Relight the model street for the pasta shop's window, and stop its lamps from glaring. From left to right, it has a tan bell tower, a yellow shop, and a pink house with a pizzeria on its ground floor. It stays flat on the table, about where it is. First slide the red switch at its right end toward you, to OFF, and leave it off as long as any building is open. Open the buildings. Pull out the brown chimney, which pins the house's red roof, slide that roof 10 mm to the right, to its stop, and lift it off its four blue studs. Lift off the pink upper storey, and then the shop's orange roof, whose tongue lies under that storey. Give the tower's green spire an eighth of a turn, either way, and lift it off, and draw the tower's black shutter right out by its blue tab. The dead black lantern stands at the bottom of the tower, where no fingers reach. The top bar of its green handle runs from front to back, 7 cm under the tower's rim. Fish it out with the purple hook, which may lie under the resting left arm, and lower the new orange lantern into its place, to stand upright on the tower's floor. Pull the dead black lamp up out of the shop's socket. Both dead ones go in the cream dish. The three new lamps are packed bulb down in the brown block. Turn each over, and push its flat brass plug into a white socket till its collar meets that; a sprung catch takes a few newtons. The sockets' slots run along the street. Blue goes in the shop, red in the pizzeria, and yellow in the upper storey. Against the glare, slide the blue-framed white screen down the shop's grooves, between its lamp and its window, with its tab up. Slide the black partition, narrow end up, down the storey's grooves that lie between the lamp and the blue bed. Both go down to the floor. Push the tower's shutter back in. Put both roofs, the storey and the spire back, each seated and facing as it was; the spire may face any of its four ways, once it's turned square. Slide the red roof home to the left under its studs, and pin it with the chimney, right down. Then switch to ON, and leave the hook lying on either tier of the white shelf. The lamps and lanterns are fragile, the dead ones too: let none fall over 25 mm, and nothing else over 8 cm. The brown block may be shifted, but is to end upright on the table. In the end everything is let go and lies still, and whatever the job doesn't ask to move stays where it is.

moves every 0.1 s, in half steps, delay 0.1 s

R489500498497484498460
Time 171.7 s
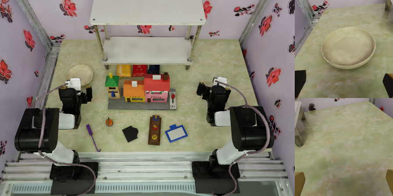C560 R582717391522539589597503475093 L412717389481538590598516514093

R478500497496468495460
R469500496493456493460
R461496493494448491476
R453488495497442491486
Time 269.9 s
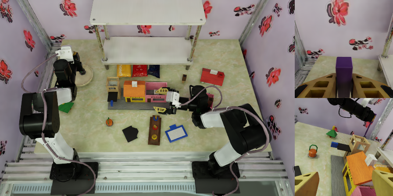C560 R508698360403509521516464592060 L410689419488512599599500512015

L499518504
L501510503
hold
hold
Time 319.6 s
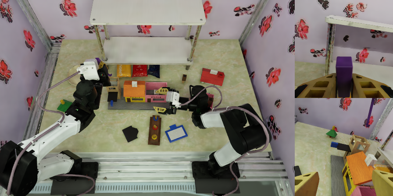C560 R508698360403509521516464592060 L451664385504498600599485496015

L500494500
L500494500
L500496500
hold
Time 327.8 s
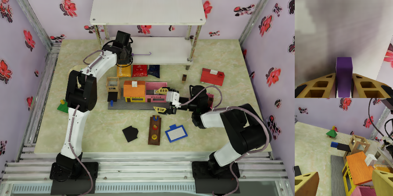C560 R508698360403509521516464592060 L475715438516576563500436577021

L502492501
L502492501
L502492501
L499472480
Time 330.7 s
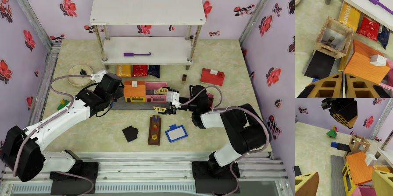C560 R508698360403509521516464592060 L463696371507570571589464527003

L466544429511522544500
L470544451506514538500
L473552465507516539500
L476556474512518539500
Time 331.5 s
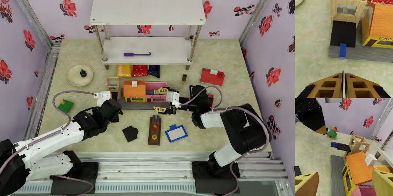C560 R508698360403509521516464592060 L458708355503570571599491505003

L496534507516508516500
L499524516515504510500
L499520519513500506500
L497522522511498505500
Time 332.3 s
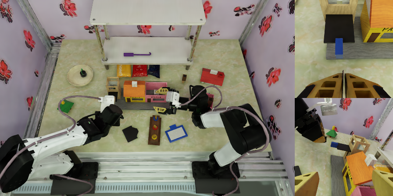C560 R508698360403509521516464592060 L459716356504566575600498496003

L490522515505494503500
L489516512505494503500
L492512509505496503500
L490512508505496503500
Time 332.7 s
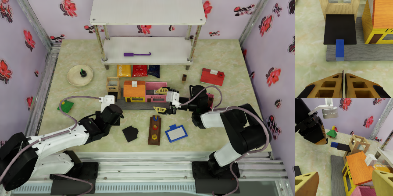C560 R508698360403509521516464592060 L459717357504565576600498497003

L488514507502494504500
L488514507502494504500
L488512507502494504500
L489506505503496502500
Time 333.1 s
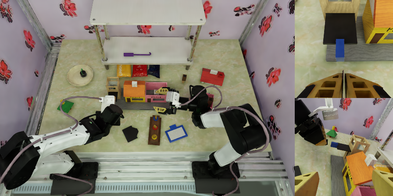C560 R508698360403509521516464592060 L459718358503565576600499497003

L494500505
L498498503
hold
hold
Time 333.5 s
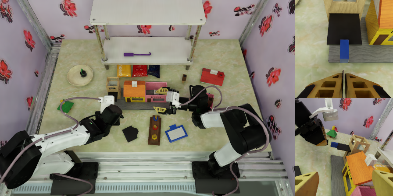C560 R508698360403509521516464592060 L458719358501564577600499499003

hold
hold
L500502517
L501500537
L505498554
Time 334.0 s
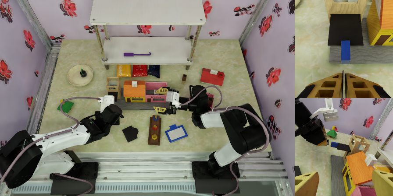C560 R508698360403509521516464592060 L456720359499564577600501500003

L517488557502504494500
L531476557505508489500
L533472544506508487500
L533472540506508487500
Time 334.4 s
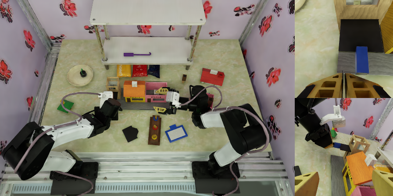C560 R508698360403509521516464592060 L454722366495566575600505503003

L533472537506508487500
L530474537505508489500
L530474537505508489500
L530474535505508489500
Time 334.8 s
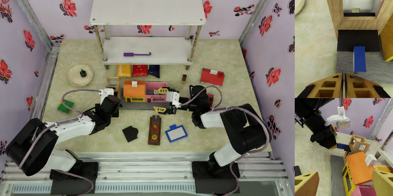C560 R508698360403509521516464592060 L454722369495566575600505502003

L530474535505508489500
L530476535506508487500
L529476529506506487500
L528476524503506488500
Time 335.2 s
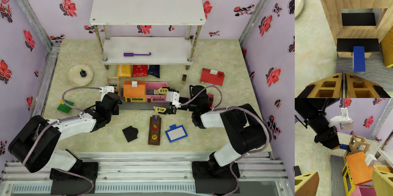C560 R508698360403509521516464592060 L454722372495566575600505502003

L528476519503506488500
L528476516503506488500
L526480515502506489500
L524482514502506489500
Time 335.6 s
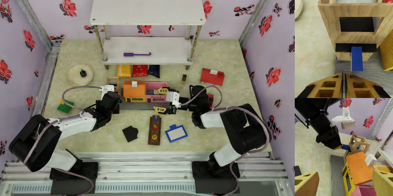C560 R508698360403509521516464592060 L455721373496565576600504502003

L521484512503506492500
L513490506502504494500
L506496502
L503496502
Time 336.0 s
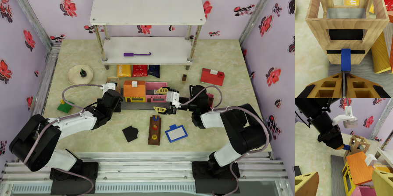C560 R508698360403509521516464592060 L457719374500565576600500499003

L501496503
L501496503
L501496503
L501496503
L501496503
L501496503
L501496503
L501496503
L501496503
L501496503
L501496503
L501496503
L501496503
L501496503
L501496503
L494486477500500500500
L488478451499500502500
L465482430492502509540
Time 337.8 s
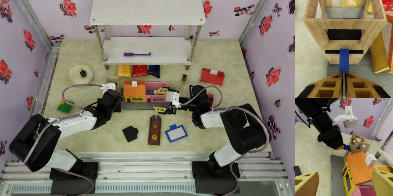C560 R508698360403509521516464592060 L458718374502564577600499499003

L440502411478504519540
L417544398463504530524
L398574397451510537500
L414582413453508533500
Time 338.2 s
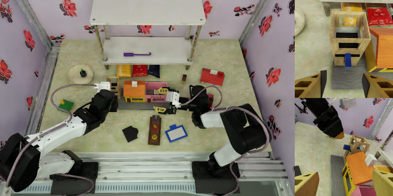C560 R508698360403509521516464592060 L456707370504559580600496497044

L413576419453514531500
L420572419449520528500
L405564433451522522500
L406560446450524517500
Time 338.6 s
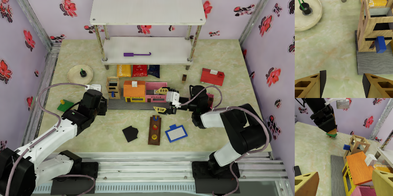C560 R508698360403509521516464592060 L440710365497569573600508497045

L415556457452530511500
L455548460458532505500
L469536471461534500500
L470532477462536496500
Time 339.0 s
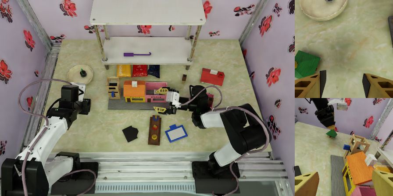C560 R508698360403509521516464592060 L423712365494577564599514493045

L448530484460532492500
L469530474464528492500
L479530474465532488500
L481530470463532487500
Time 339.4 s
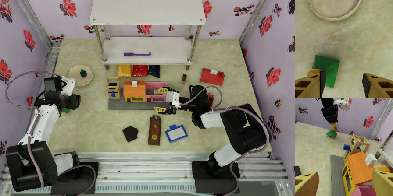C560 R508698360403509521516464592060 L411711369497582557598514485045

L466530475461528486500
L479528471464524485500
L496530466468524483500
L507530461469522481500
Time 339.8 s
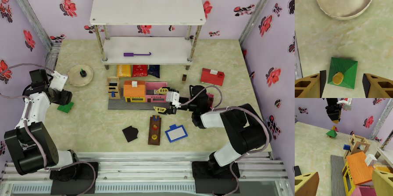C560 R508698360403509521516464592060 L401711373500586551596514477045

L510530461470518480500
L514528461470516480500
L521528461473514479500
L525528459473512479500
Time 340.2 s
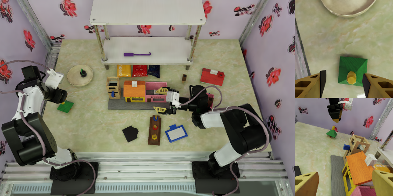C560 R508698360403509521516464592060 L395711375502588547595513471045

L526528458473510479500
L524528458473510479500
L523528460474508478500
L528528459476508479500
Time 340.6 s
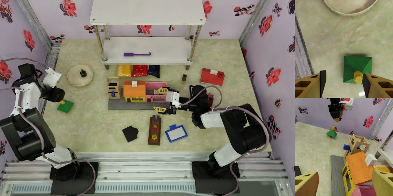C560 R508698360403509521516464592060 L393710376503589545594512468045

L535528456476506479500
L543528454479506478500
L542528456479504478500
L542528456479504478500
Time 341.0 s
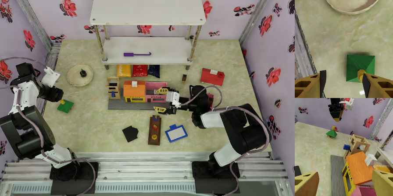C560 R508698360403509521516464592060 L392711376504590543594512467045

L542528456479504478500
L538526458479504481500
L530524463481502485500
L524520468483502489500
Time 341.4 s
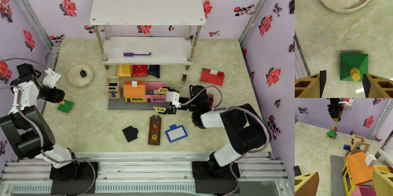C560 R508698360403509521516464592060 L394711374508591541594507465045

L517516475487502491500
L512512482492500494500
L508508488
L503506495
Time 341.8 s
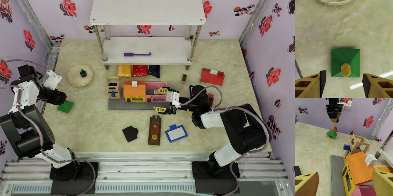C560 R508698360403509521516464592060 L396713371513592536594501465045

L501502496
hold
hold
hold
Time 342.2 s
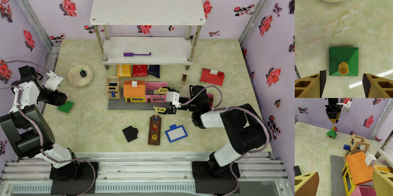C560 R508698360403509521516464592060 L397714370513593535594500465045

L499496502
L501512506
L502524508
L500524507
L496522517
L493522522507500504500
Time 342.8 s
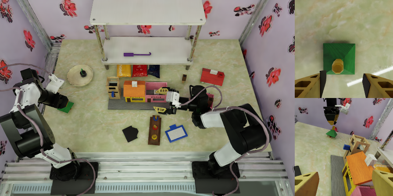C560 R508698360403509521516464592060 L398717368515593533594498465045

L494526520505500503500
L495522521
L495518521505500503500
L495518521507500504500
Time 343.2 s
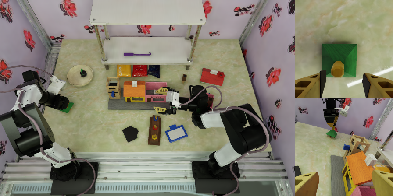C560 R508698360403509521516464592060 L398720368515593533594498465045

L495520518505500503500
L495524518
L494518520
L495512518505500503500
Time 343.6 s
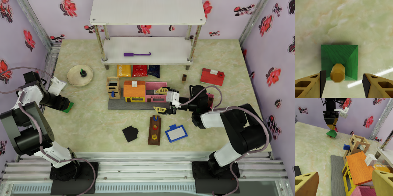C560 R508698360403509521516464592060 L398723369514593533593498464045

L495506518505500503500
L496504517505500503500
L496504517
L497504515
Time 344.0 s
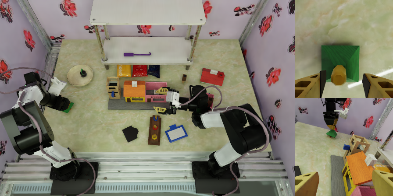C560 R508698360403509521516464592060 L397723369514593533593499464045

L498504513
L497504508
L497502505
hold
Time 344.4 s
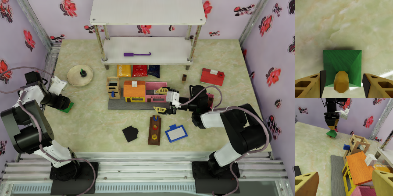C560 R508698360403509521516464592060 L397724371514593535593500464045

hold
hold
hold
L498500499499500502460
L498500499499500502460
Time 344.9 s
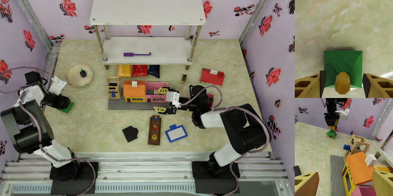C560 R508698360403509521516464592060 L397724371514593535593500464045

L498500499499500502476
L498500499500500500487
L500500500500500500487
L500500500500500500487
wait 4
L501472498
L504442498
L534412506500508500490
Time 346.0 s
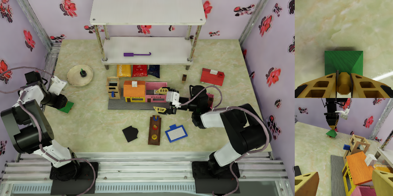C560 R508698360403509521516464592060 L397724371513593535593500464015

L564384519502514501490
L597372527504520501490
L611374522503520499490
L611382515499516497490
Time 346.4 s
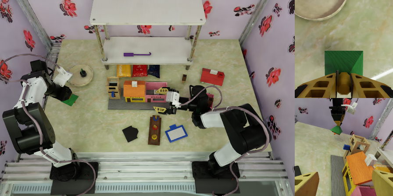C560 R508698360403509521516464592060 L407711377516593534589501455015

L609388511497516498490
L605390509497514498490
L604396510497514498490
L606412511493516500490
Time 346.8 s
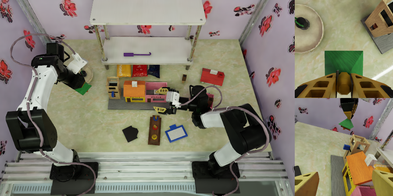C560 R508698360403509521516464592060 L427694382521592535583503444015

L605422513490516500490
L597448510490514500490
L585470507490512500490
L569488501490510500490
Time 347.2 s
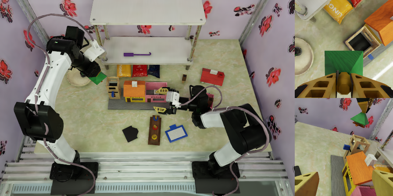C560 R508698360403509521516464592060 L444683387525591532576503435015

L548492504494506501490
L535498505497504501490
L528500505500504500490
L526502508
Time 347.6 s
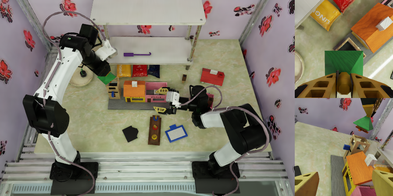C560 R508698360403509521516464592060 L454684388526593527571500430015

L525502512503504499490
L520496513
L512498515507500500490
L506498516508500498490
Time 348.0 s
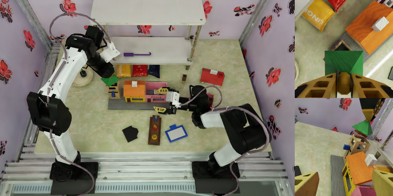C560 R508698360403509521516464592060 L458687388526594523570498428015

L504502515508500498490
L504508512507500497490
L502510511506500499490
L502504511507500497490
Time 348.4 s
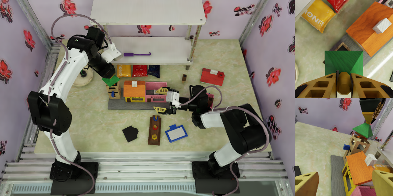C560 R508698360403509521516464592060 L458689388526594523570499428015

L502496511508500498490
L502492508507500497490
L502488508507500497490
L501488506507500497490
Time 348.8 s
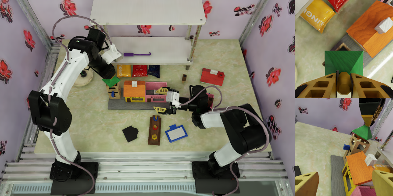C560 R508698360403509521516464592060 L459691389526594524570499428015

L501488506507500497490
L501488506506500499490
L501488503
L499488502
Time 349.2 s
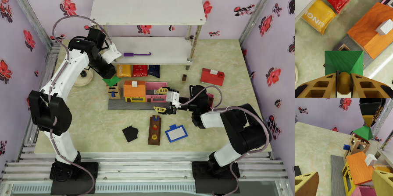C560 R508698360403509521516464592060 L459691389526593525570499428015

L499488502
L500490500
L500490500
L500490500
L500490500
L500490500
L500490500
L500492500
L500494500
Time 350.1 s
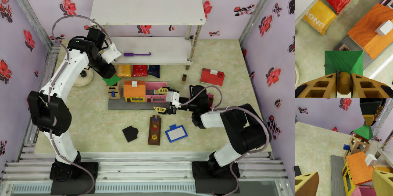C560 R508698360403509521516464592060 L459690390526593526570500428015

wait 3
L502504501
L503508499497500501490
L504512501
L503516502
L503518502494500501490
L503522502
L503522502494500501490
L503524502494500501490
L502528501
L502534501497500501490
L500540500498500499490
L497544498498498499490
